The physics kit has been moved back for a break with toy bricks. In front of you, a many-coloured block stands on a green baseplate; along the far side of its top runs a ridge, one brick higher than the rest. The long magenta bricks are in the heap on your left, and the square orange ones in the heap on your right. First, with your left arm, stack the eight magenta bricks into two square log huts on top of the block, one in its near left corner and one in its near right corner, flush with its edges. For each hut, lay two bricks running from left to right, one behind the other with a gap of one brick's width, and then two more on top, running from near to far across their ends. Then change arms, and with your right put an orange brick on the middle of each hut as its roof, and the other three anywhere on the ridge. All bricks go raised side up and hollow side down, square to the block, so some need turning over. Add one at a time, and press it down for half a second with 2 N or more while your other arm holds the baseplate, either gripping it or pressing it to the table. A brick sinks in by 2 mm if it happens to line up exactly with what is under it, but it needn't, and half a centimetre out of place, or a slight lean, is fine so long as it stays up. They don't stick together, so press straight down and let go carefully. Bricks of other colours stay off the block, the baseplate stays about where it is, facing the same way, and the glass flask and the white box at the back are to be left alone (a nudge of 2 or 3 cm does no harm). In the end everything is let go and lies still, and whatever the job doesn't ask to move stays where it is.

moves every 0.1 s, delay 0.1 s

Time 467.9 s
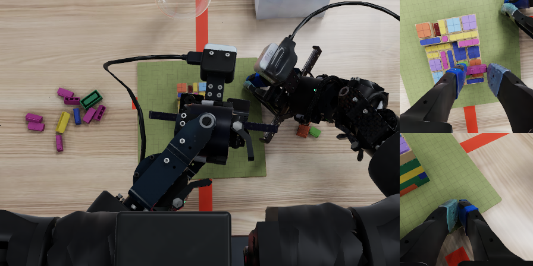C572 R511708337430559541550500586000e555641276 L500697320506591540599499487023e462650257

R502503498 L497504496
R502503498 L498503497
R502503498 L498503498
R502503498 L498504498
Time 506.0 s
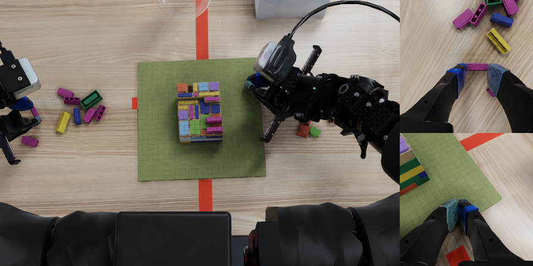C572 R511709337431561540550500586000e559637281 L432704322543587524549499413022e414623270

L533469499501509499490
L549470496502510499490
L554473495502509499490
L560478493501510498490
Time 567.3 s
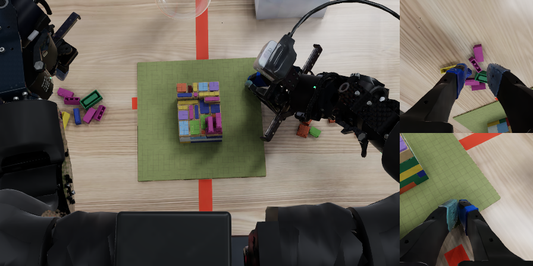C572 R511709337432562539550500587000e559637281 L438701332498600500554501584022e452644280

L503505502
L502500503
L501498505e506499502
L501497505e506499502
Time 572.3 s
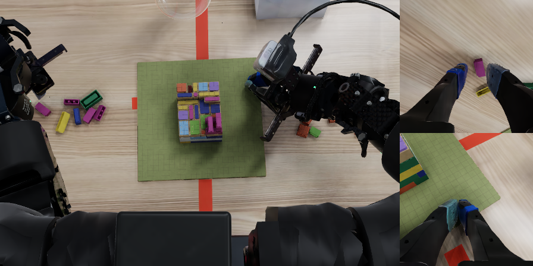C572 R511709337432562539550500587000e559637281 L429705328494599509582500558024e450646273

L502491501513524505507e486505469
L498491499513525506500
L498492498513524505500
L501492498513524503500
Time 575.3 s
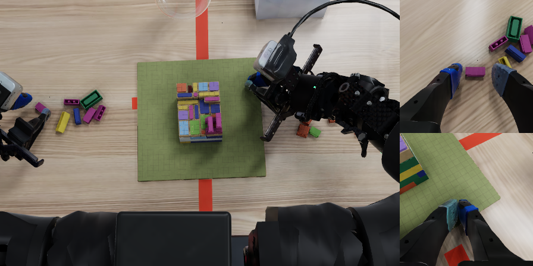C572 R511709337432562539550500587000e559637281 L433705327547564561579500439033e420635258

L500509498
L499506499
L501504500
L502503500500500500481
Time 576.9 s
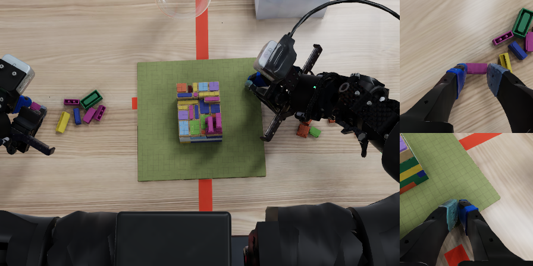C572 R511709337432562539550500587000e559637281 L434704324527583549587501451022e415629256

L516491492481490510490
L516492493480489509490
L518495491479490508490
L517498491479490507490
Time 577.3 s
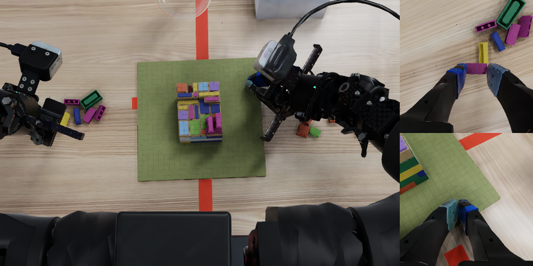C572 R511709337432562539550500587000e559637281 L438702320507597523594501466022e418631261

L516500492478489506490
L513503491477489506490
L512503491477489506490
L511506490476488505490
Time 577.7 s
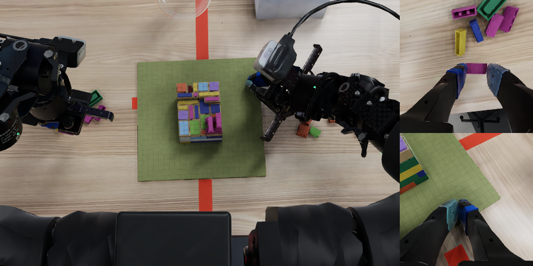C572 R511709337432562539550500587000e559637281 L445702316499600492598499480022e426636272

L510508491476488505490
L507512492476488504490e534493539
L506513493475488502490e548486545
L498511497485492503490
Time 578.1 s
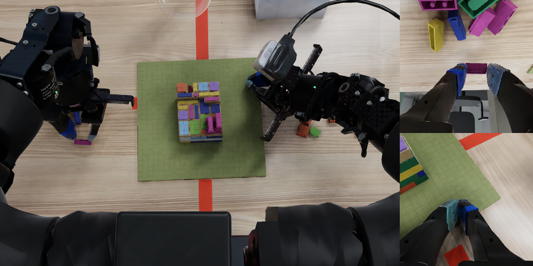C572 R511709337432562539550500587000e559637281 L450706312499591459600499495022e438636285

L498510497492495502490
L500507496497497501490
L499503498
L499501500500499500514
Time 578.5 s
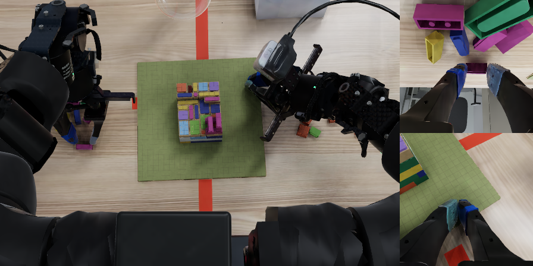C572 R511709337432562539550500587000e559637281 L450709312500587450600500500022e448633293

L499501500500500500512
L500501501500500500509
hold
hold
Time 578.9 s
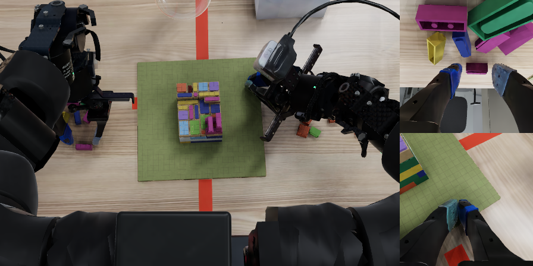C572 R511709337432562539550500587000e559637281 L449710312500587450600500501033e448633293

hold
L500494499
L500488499
L500485501512502499500
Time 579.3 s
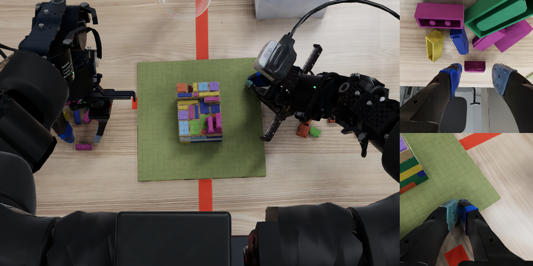C572 R511709337432562539550500587000e559637281 L450708312500587450600501501033e446633292

L500485502524503498500
L501483500531505497500e437495456
L503479501536506497500e442488455
L503478496536507497500
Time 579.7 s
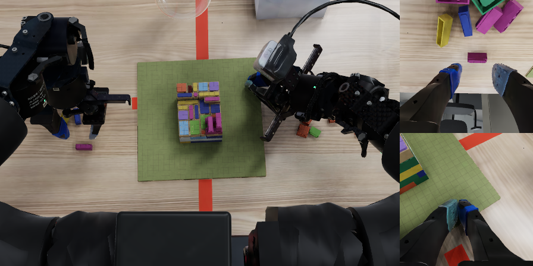C572 R511709337432562539550500587000e559637281 L449704313499597475600501500033e430635279

L504480490535507496500
L503490489532506495500
L501500490530505496500
L500508491516503498500
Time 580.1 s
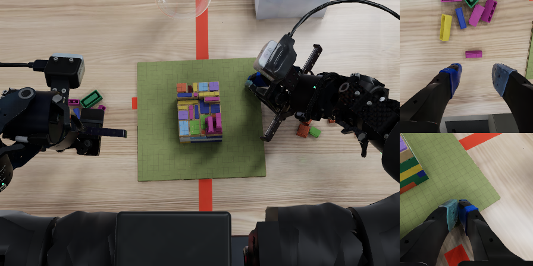C572 R511709337432562539550500587000e559637281 L450699311503597523600499491033e417630262

L499511494504501500500
L499505504
L499503501e504505496
Le503503496
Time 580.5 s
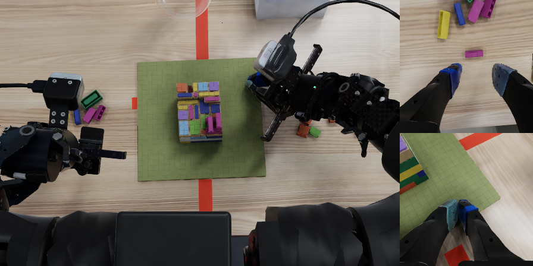C572 R511709337432562539550500587000e559637281 L450701309503595532599500489033e416630256

hold
hold
hold
hold
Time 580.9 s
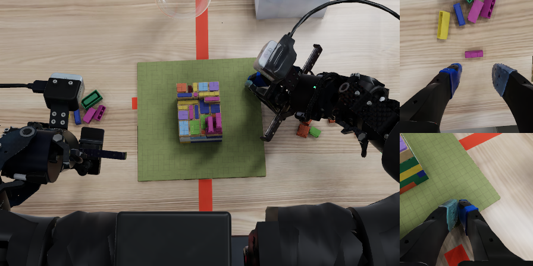C572 R511709337432562539550500587000e559637281 L450701309503595532599500489033e416630255

hold
hold
hold
L501507504
L501513508500502499500
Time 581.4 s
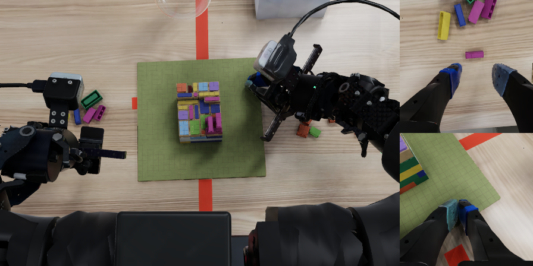C572 R511709337432562539550500587000e559637281 L450702309503595531599500490033e417631255

L501514507
L499512503
L500510500
L500507500
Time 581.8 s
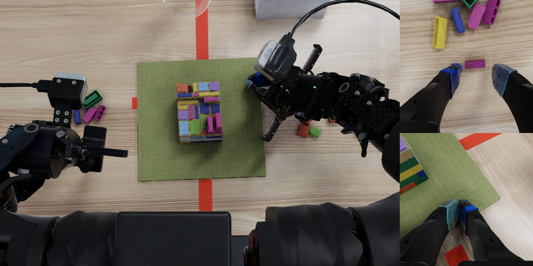C572 R511709337432562539550500587000e559637281 L450707311504595531599499489033e419633256

L500505501
L501503501
L501501501500500501481
L501500501500500500481e503503497
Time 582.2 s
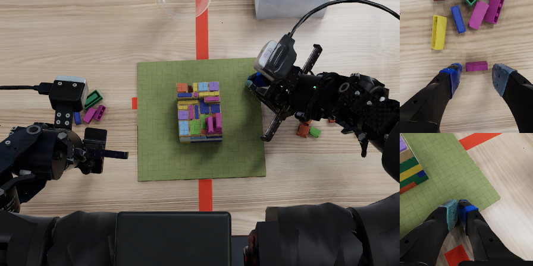C572 R511709337432562539550500587000e559637281 L449708311504595531599499489030e420634256

L501500500500500500489e503503497
L500500500500500500492
L500500499500500500492
L499500500500500500492
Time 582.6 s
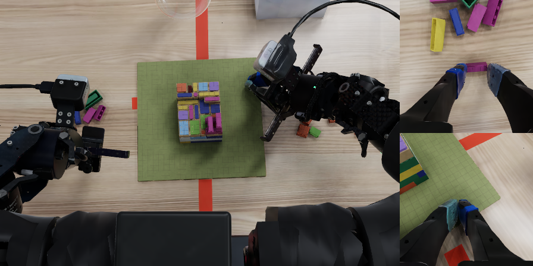C572 R511709337432562539550500587000e559637281 L450708312504595531599499488023e420635256

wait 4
L500495500
L500490500
L503482501
L505477501501499500490
L518473503
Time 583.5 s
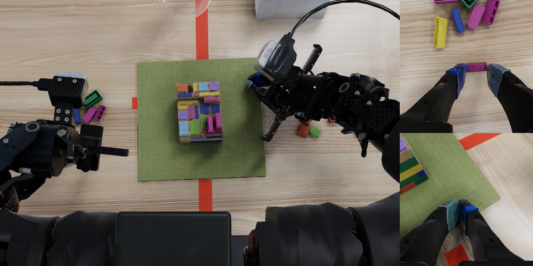C572 R511709337432562539550500587000e559637281 L450704311503595531599500489023e419634256

L529471505501499500490
L541475507501499499490e520518510
L548482506e529524510
L549489506500499498490
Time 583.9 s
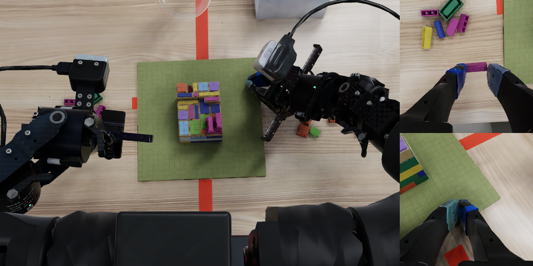C572 R511709337432562539550500587000e559637281 L461695313501595531600501492023e423637259

L547492509501498499490
L548498506
L547502505
L537504505500498499490
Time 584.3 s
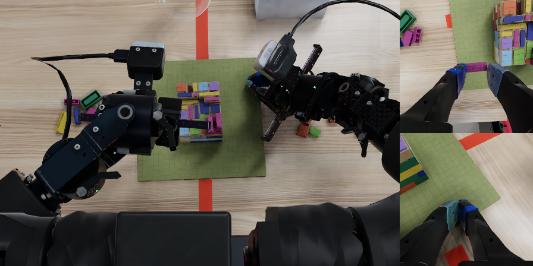C572 R511709337432562539550500587000e559637281 L479692316502595532600500493023e438645263

L530504503e536509498
L515507500
L506510498
L499509500e512503489
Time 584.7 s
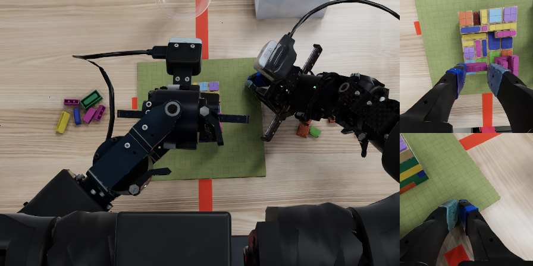C572 R511709337432562539550500587000e559637281 L489694318503595532600499495023e450649263

L499507500e514503487
L501504499
hold
hold
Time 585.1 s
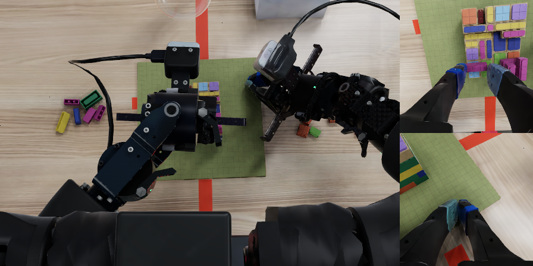C572 R511709337432562539550500587000e559637281 L488697318502595532600499495023e453650260

hold
L501501500500499501490
L501503500
L502503500
Le505501497
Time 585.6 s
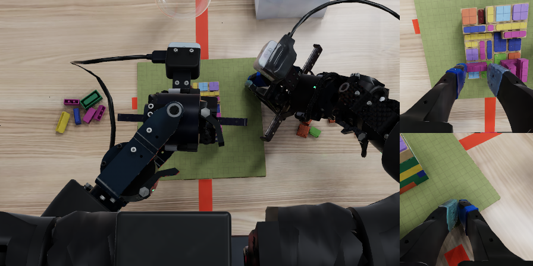C572 R511709337432562539550500587000e559637281 L488697318501595532600500496023e454650260

Le505501497
hold
hold
hold
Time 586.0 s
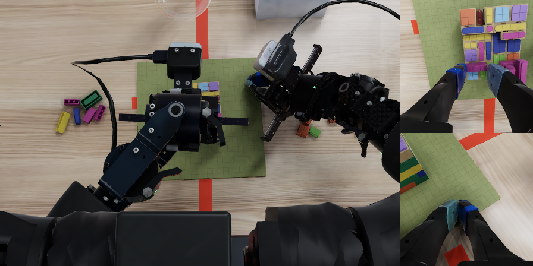C572 R511709337432562539550500587000e559637281 L489698318501595532600500496023e455650259

R500501500 L498501498
R501502499 L498503495
R502505498 L498503496
R503508496 L498503497
R501507496 L498503498e507501493
R501507495 L498504498e508501492
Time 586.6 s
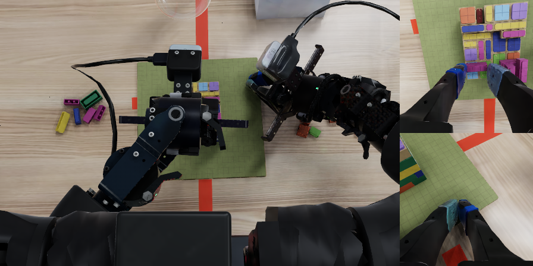C572 R512708338431559541551500586000e558637281 L489698318502594533600500496023e455650258

R501507495 L498505497
R501507495 L498505497
R501507495 L498506494496500501490
R501506495 L497507492494500501490
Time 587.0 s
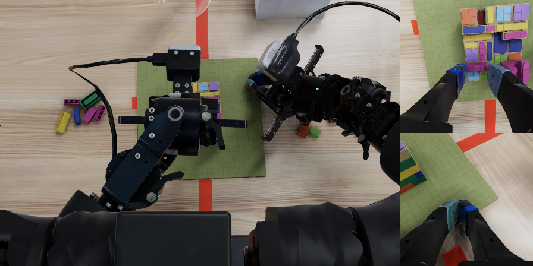C572 R512708338430559541551500586000e558637281 L489698318501594533600500496023e457650257

R502506495 L497507492495500501490
R502506495 L498506493496500501490
R502506495 L498506492496500501490
R502506495 L498506492496500501490
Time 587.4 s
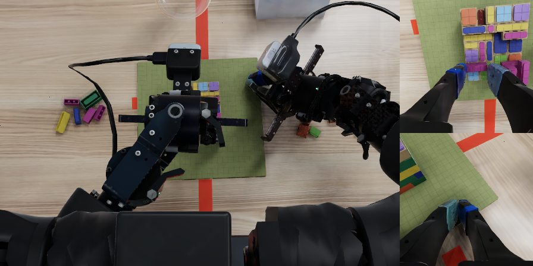C572 R512708338430559541551500586000e558637281 L489698318501595532600500496023e457650257

R502506495 L498506492496500501490
R502506495 L498506493496500501490
R502506495 L498506493496500500490
R502506495 L498506493497500500490
R502506495 L498506493497500501490
R502506495 L498506493497500501490
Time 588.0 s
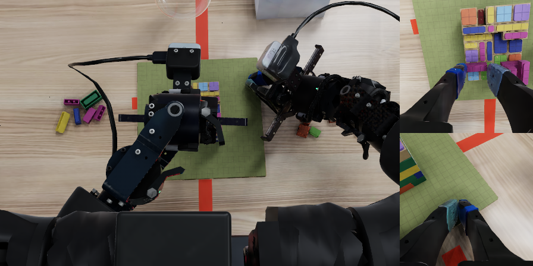C572 R512708338430559541551500586000e558637281 L489698318501595531600500496023e457650258

R502506495 L498506493497500501490
R502506495 L498506493497500501490
R502506495 L498506493497500501490
R502506495 L498506493497500501490
R502506495 L498506493497500501490
R502506495 L499502497499500500490
R502506495 L501498502501500500490
R502506495 L501499501
R502506495
R500502497 L500499501500500500514
R499498499 L500499501500500500512
R499498499 L500497501500500500508
R498498499 L501493502
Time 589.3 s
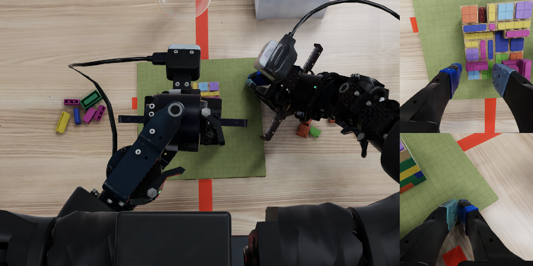C572 R511709338432561540550500586000e559637281 L489699318501595530600500496034e457650258

L501487502
L501481504
L493481506
L485483508e494500499
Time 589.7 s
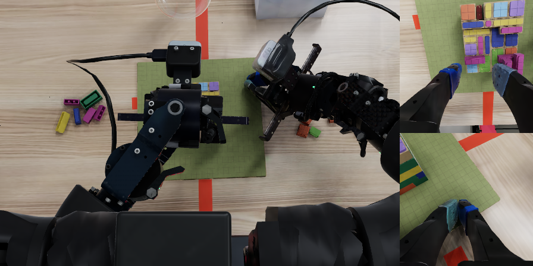C572 R511709338432562540550500587000e559637281 L489694317501596529600500496034e456650258

L472489511499512500485e480498505
L464493512496523500485
L456496515496527503492
L459496516496527503500
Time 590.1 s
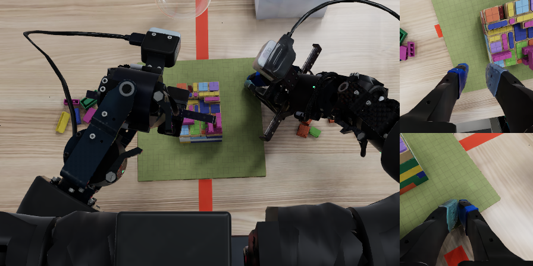C572 R511709338432562539550500587000e559637281 L478692319508597524596499473019e448648261

L459500514495527504500
L457503513495527505500e464480523
L458505513495527505500e466477523
L458506513496528506500
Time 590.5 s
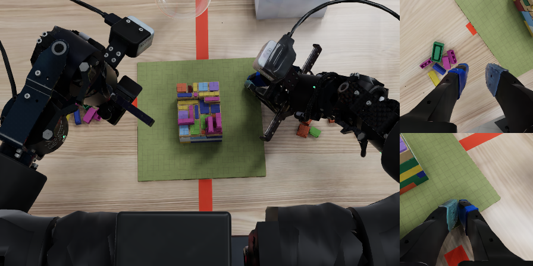C572 R511709337432562539550500587000e559637281 L462692323511599512578499437019e435643268

L461508512496528506500
L461510512497528507500
L466513510497528507500e481471525
L470515508497527507500e476454537
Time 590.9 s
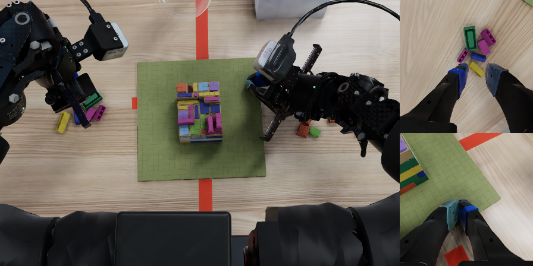C572 R511709337432562539550500587000e559637281 L448696327506600503546500411019e427635275

L479513504498517506500
L487513502499508504500
L493507500
hold
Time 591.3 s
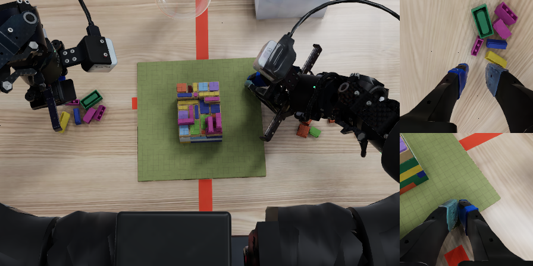C572 R511709337432562539550500587000e559637281 L441701328500600500529500404019e423626283

L503499501
L503499502
L503499502
L503499501
hold
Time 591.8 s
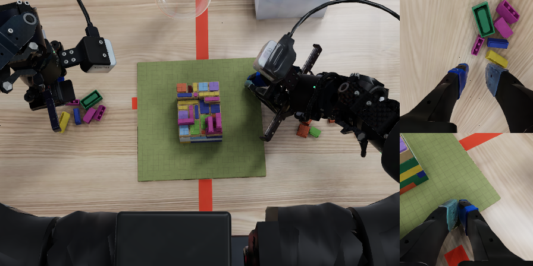C572 R511709337432562539550500587000e559637281 L441702328500600500529500404019e423626284

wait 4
L501507500500508500500
L501513500500517500500
L497514499499512501500
L494511500500503502500
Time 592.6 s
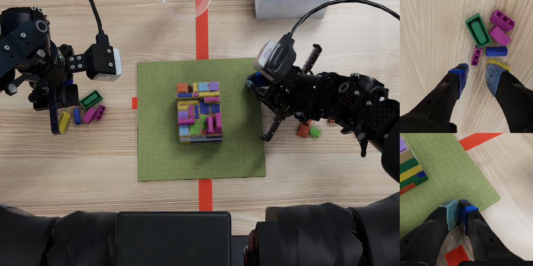C572 R511709337432562539550500587000e559637281 L443705328502600500515500401019e424623287

L497509501
L499508500
L499507498
L498505499
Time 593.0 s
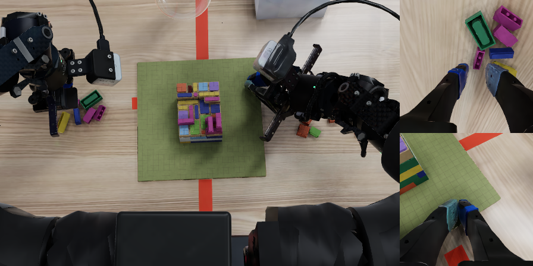C572 R511709337432562539550500587000e559637281 L442708329501600501513501401019e425624288

L499503499500500500480
L499502499500500500480
L499501498499500500492
L499502498499500500494
